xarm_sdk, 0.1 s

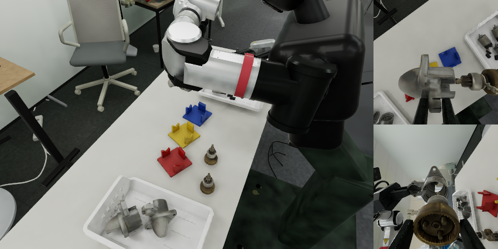R 326 -165 316, 56 83 -2, -1 -2 -100, 62. L 403 -38 409, 23 -15 -96, -56 -83 0, 17. Camera 41 691 913, 31 -61 -73, -89 -45 0
right.set_servo_cartesian([325.5, -165.4, 316.5, -91.2, 0.2, -34.2])
right.set_gripper_position(588)
left.set_servo_cartesian([403.3, -37.9, 409.4, 179.9, -16.1, -33.7])
left.set_gripper_position(158)

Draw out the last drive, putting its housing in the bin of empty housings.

right.set_servo_cartesian([322.9, -169.0, 318.4, -91.0, 0.2, -34.0])
right.set_gripper_position(197)
left.set_servo_cartesian([403.1, -37.9, 409.2, 179.9, -16.0, -33.7])
left.set_gripper_position(0)
